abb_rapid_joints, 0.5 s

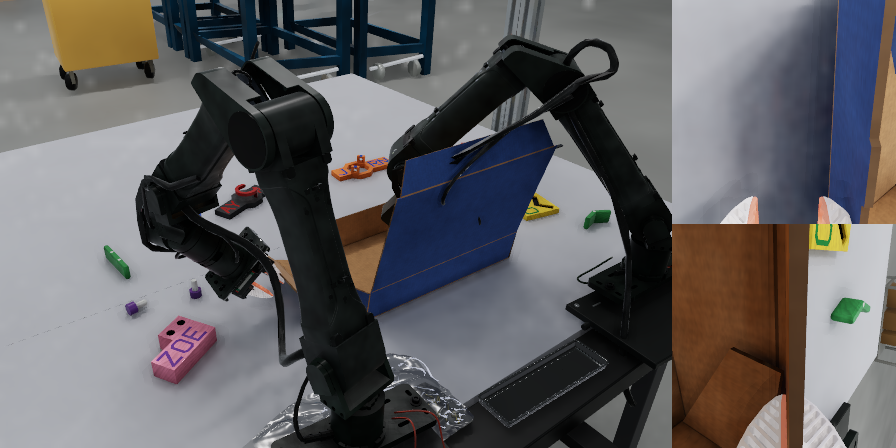R joints 49 128 82 -93 33 66, 223 -180 74, -4 -84 -54, -3 -54 84, 2. L joints 15 112 64 -54 41 19, 302 238 50, -2 -66 -75, -5 -75 66, 24. Camera -404 589 625, 71 -48 -51, -56 -83 0
T_ROB_R: MoveAbsJ [48.6,128.5,81.7,-93.0,32.7,66.2], vmax, fine, tool0;
T_ROB_R: g_MoveTo 2.5;
T_ROB_L: MoveAbsJ [14.9,111.7,63.5,-53.6,41.4,19.1], vmax, fine, tool0;
T_ROB_L: g_MoveTo 24.3;

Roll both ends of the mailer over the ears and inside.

T_ROB_R: g_MoveTo 0.3;
T_ROB_L: MoveAbsJ [7.9,107.2,59.7,-50.2,48.5,9.8], vmax, fine, tool0;
T_ROB_L: g_MoveTo 47.8;
